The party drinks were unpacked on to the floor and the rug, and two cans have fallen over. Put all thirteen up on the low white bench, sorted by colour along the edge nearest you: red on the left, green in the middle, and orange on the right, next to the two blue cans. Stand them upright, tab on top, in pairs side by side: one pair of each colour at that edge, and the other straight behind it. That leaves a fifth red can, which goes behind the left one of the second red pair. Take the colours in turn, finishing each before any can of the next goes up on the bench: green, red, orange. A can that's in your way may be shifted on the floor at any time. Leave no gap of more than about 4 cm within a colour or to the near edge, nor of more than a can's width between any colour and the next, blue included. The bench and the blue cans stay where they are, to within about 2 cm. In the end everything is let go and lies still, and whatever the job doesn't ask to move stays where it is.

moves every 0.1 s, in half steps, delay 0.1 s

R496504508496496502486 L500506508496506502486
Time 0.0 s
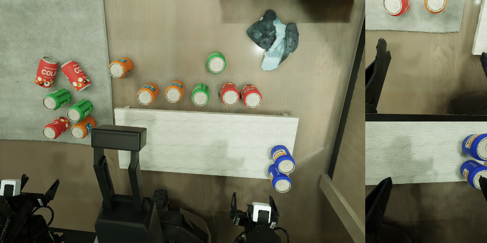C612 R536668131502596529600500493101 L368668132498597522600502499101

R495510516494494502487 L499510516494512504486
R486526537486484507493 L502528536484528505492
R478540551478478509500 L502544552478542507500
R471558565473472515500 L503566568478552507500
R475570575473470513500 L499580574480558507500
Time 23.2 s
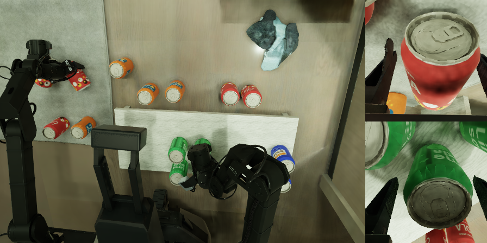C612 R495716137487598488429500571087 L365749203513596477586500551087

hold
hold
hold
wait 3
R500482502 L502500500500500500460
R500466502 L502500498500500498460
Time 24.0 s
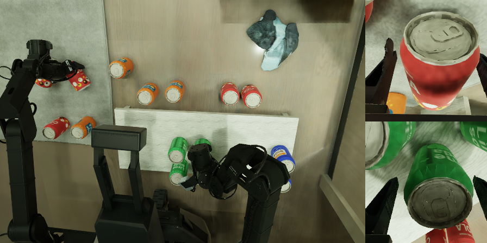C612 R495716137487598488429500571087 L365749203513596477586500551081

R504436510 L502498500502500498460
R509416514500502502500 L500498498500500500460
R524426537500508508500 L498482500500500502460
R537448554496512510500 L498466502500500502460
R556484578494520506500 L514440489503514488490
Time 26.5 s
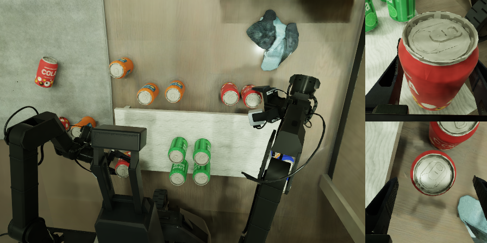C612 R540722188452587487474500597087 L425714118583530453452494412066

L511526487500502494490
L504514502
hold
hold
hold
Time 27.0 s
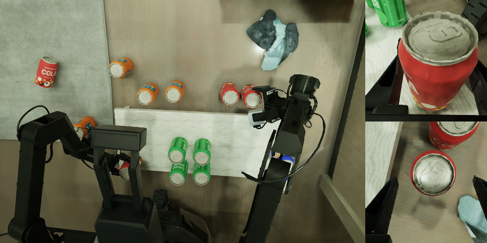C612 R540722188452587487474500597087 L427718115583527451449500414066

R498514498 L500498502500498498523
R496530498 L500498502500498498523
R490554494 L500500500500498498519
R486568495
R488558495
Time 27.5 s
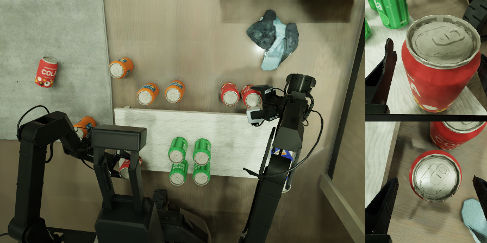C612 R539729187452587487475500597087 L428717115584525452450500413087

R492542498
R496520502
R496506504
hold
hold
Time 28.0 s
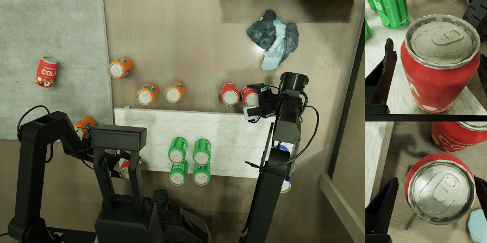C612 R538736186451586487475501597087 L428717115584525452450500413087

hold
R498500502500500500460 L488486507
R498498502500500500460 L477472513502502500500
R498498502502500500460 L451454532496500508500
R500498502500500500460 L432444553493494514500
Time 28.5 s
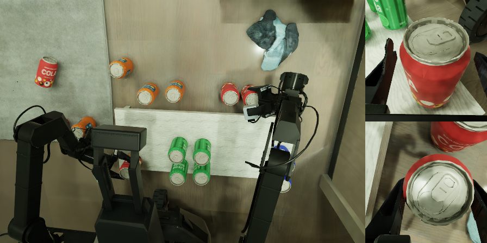C612 R538736187452586487475500597066 L425714116583526451449500414087

R498480500500500502460 L412462580484484535500
R498462502502500502460 L400486597474478553500
R506418492498500490490 L399508611475474561500
R513384485495500478490 L403524617477470563500
R484370465491500476490 L407532616479468565500
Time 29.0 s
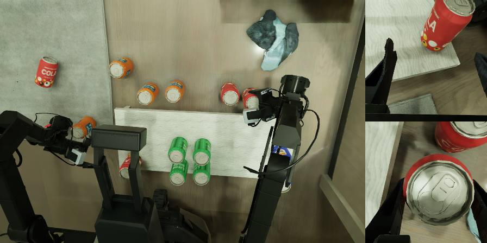C612 R539728185456588485474503597066 L403709136578546457472465411087

R449376446487500479490 L409536616481468565500
R407400436488500493490 L409536618485466563500
R383422439492498504490 L407536618487464563500
R370448452501496514490 L407536616491464564500
R366462460505494518490 L409536618495466564500
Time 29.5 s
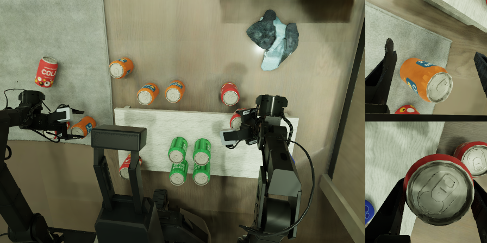C612 R523706173468592478475514596066 L380719163553578466528446420087

R360474468509496522490 L409536616501466564500
R357478471511496526490 L409536618505466566500
R352482467511496526490 L409536610507466566500
R350488461511498524490 L409536610511466566500
R348492451511498522490 L413534606515470565500
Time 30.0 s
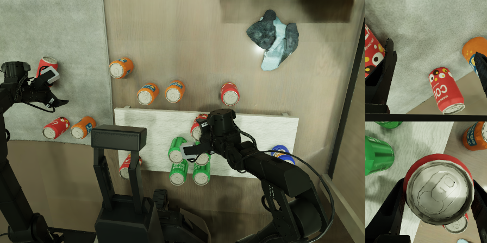C612 R490701167456589487473501596066 L356728191508597477576479438087

R349494445509498520490 L418534600517474563500
R359498428507500516490 L449524572516482543500
R368502416507500512490 L470516549513490527500
R395510385498498506490 L487508521505496512500
R416516366494498502490 L498502510
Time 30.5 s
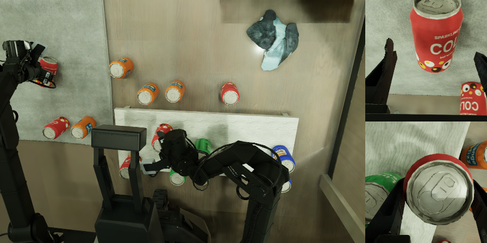C612 R458703153448585496475490596066 L340734209471595486586520454087

R447524350490496498490 L502500502
R463528346488496497490
R480532367488496495490
R485534393490496498490
R491532444
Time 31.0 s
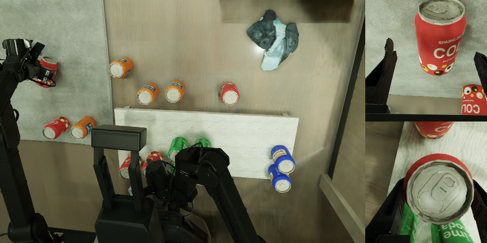C612 R447711120452587489475499597066 L340734209470595487586521454087

R495532482
R496518502
R494504506
R496500506
R496500506
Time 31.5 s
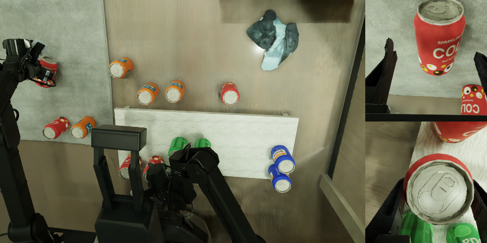C612 R447716115452587486473501596066 L340734210470595487586520454087

R496500506
R496500506
R496500504
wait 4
R500500500500500500522 L498516496
R500500500500500500522 L494532490500498500500
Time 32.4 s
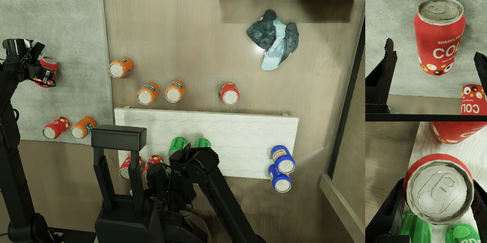C612 R447716115451586487474500597067 L340734210470595487586520454087

R500500500500500498518 L487556487
R504500496 L485570485500496500500
R502500496 L487560489
R502500496 L492542492
L496520500
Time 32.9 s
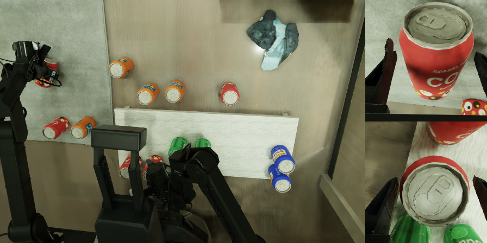C612 R446716116451586488475500597087 L337747205471594485587520455087

L498504506
L500498506
hold
hold
R506482500 L500498502500500500460
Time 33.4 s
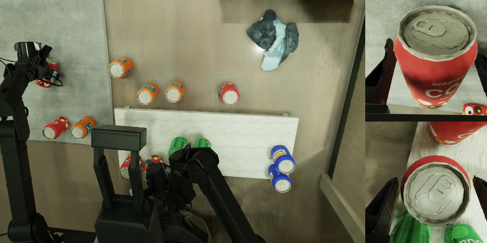C612 R446716116452587487474500597087 L337749205470594485587520455087

R512464501 L500498502500500500460
R525434511500498502500 L500498502500500500460
R537416520 L500498500500500500460
R557424553500492500500 L498482500500498502460
R574440579500486500500 L498466502502498502460
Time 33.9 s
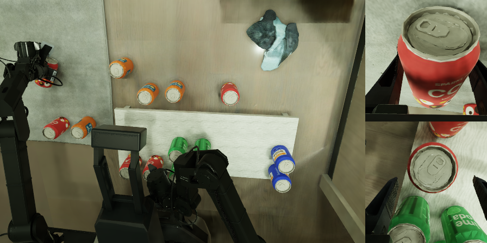C612 R452703118452587485472501596087 L337749206470594485587521456066

R587470610504486496500 L520440493495510486490
R588490624506488496500 L541420484489518472490
R590508628504488494500 L566418465482530459490
R592514630504488492500 L588428448478538447490
R596526630504486490500 L599442429475540441490
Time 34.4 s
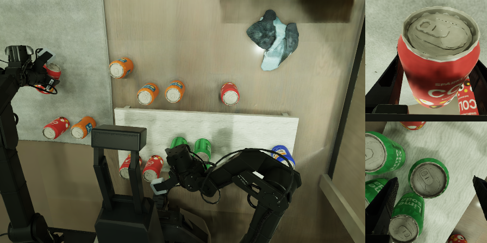C612 R473698142458588478456501590087 L348735201491598480580495440066

R598532626506486490500 L601450423477542441490
R602544619506484490500 L607452425481542441490
R603552611506484490500 L609452425483544441490
R607562607507484488500 L609454423485544439490
R609566597506482490500 L608456419485544437490
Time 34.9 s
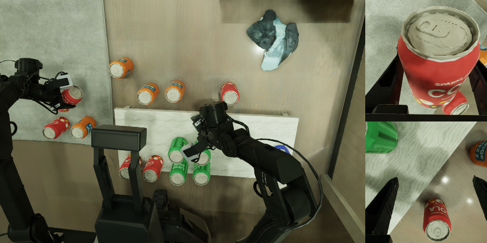C612 R496707169467591475441501581087 L374724183529587460534451420066

R606568589506482492500 L606458415487544437490
R604566587508484492500 L604460415489544436490
R577550567508490494500 L602464409491546436490
R552534544506494496500 L602466405491546434490
R523514519 L600468403493546432490
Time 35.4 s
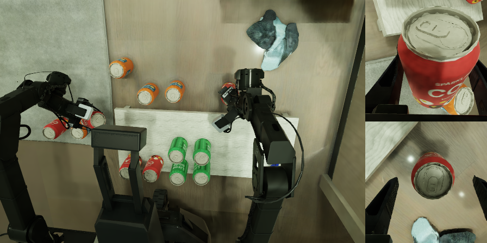C612 R518721188475594476430500572087 L399716163549561438468446422066

R510506508 L598472403497546430490
R504502502 L594482404501544430490
L592488402503542428490
L572504419503534440490
L559514439504524454490
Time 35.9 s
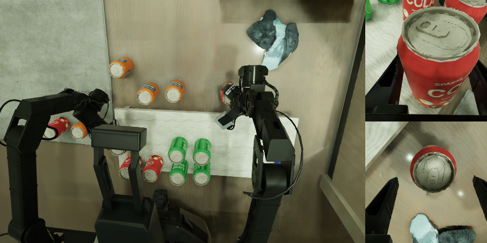C612 R519722190475594476430499571087 L422713141550533420419487443066

L529524469501512478490
L512524489496504494490
L500512498
hold
L500496498
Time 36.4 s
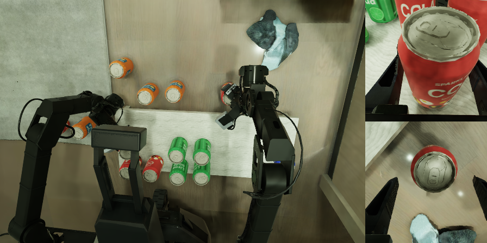C612 R520722190475594476430499571087 L427719136548527417413500450066

L498496498
L500496498
L500496498
L500496498
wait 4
R498516498 L500500500500500500522
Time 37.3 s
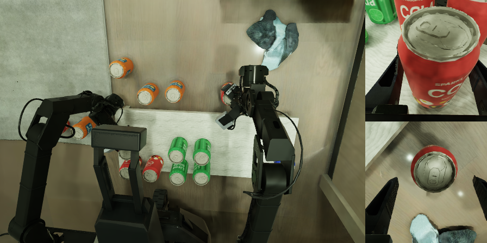C612 R520722190475594476430499571087 L427718136548526416413499450066

R496532496 L500500500500500500522
R494554492 L500500500502500500519
R494568492 L500508504
R494558494 L500506504
R494542496 L500506502
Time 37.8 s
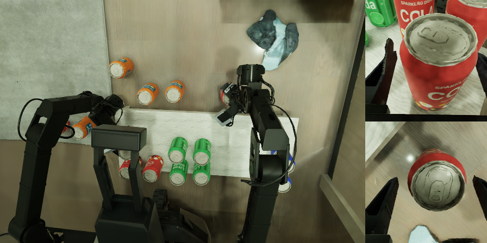C612 R519733188475594475430500571087 L427717135548525416413499450087

R496520502
R498506506
R498500504
hold
hold
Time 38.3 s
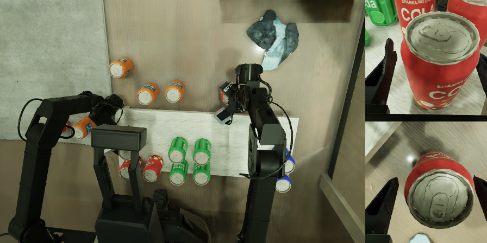C612 R518736188475594475430500571087 L427718136548526416414500450087

R498498502502500500460 L492486510
R500498502500500500460 L487474523
R500498500500500498460 L470452547502498502500
R500498502500500498460 L455440562504496506500
R500482500500500500460 L419454562513488519500
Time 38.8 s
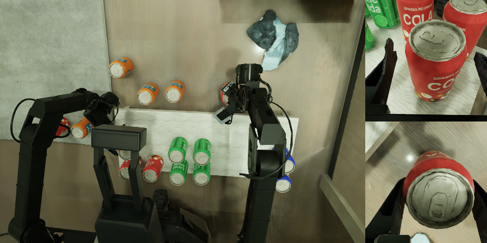C612 R518737188475594476430500571066 L424711141548526416413499450087

R502466502500500500460 L392472549521482529500
R480432497 L367496522526478541500
R454406494 L360508506530476545500
R413398482504498506490 L356516493532476547500
R390406469504498506490 L355522485532474547500
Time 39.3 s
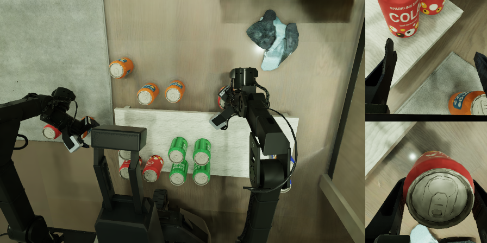C612 R516727187478594475430502571066 L399709150549554432423490437087

R378424452500500508490 L357524483536474544500
R375434444498500510490 L357524481538478542500
R375448438498498510490 L361522480538480538500
R373454434498498510490 L363524482536482536500
R372466426498500508490 L375524484534484532500
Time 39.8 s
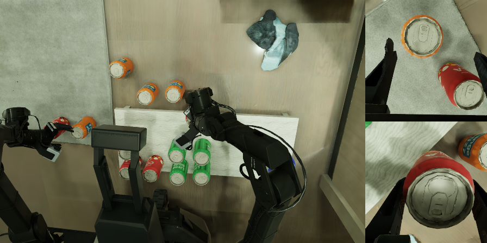C612 R486710175476595478431499572066 L360717149531590469442492419087

R374472418498498506490 L385526483531488529500
R378480408498498506490 L421518486523492519500
R379486403498498506490 L451512488513496511500
R399500391498494502490 L480504493506498504500
R414512380496494500490 L494500498
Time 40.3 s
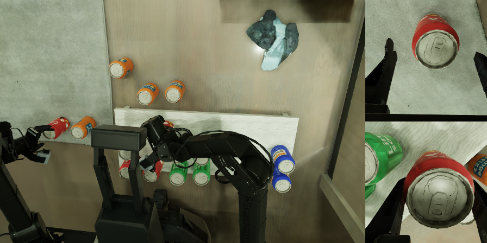C612 R461706158475594478432499573066 L340722146515598490449499414087

R441530397496492500490
R460540416498492500490
R480540459
R491534488
R498516502
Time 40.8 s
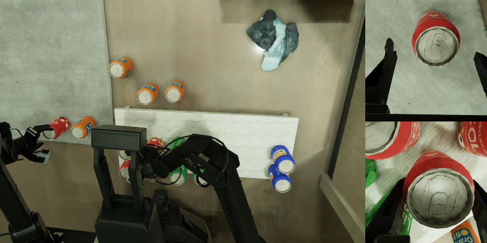C612 R448715136477594476429501570066 L339722147515599492449500414087

R494502504
R494500504
R494500504
R494500504
R494500504
R496500504
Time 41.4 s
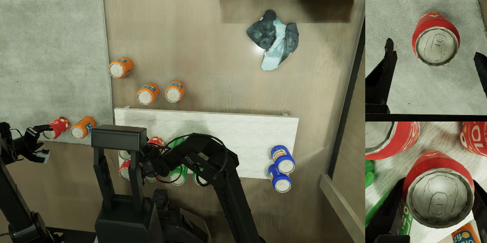C612 R448716136477594476429501570066 L339722147515599492449500414087

R496498504
R496498504
hold
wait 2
R498500500500500500522 L500516498
R500500498500500500522 L500534498
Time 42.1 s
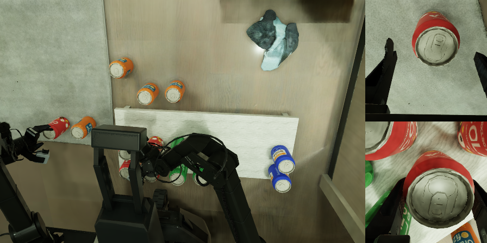C612 R448716137476594476429500571067 L339722147515599492449501414087

R500500498500500500518 L502556494
R504500496 L504568496
R504500496 L506558496
R502502498 L506544498
R502502498 L502524500
